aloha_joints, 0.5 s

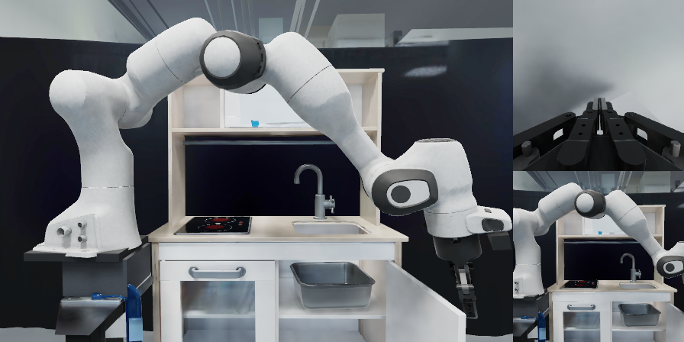R joints -16 65 8 -77 -3 154 -29, 757 -113 153, 23 5 -97, -43 -89 -15, 2. Camera 371 -753 437, -4 100 -3, 100 4 0
[-0.276, 1.136, 0.143, -1.342, -0.060, 2.690, -0.500, 0.02]

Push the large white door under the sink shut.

[-0.261, 1.162, 0.119, -1.309, -0.076, 2.712, -0.495, 0.00]
